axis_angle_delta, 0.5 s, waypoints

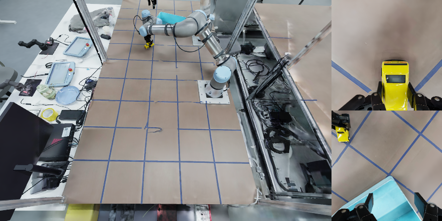R 571 -475 265, 0 0 -100, 62 -79 0, 74. L 598 -202 29, -1 0 -100, 61 -79 -1, 44. Camera 436 1123 1016, -2 -48 -88, -100 -1 3

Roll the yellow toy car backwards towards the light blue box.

right position: 0.0 0.0 0.0; rotation: 0.08 -0.29 -0.95 0.8; gripper: 7.5
left position: 0.0 -0.5 -0.8; rotation: -0.56 -0.80 0.24 0.2; gripper: 0.4
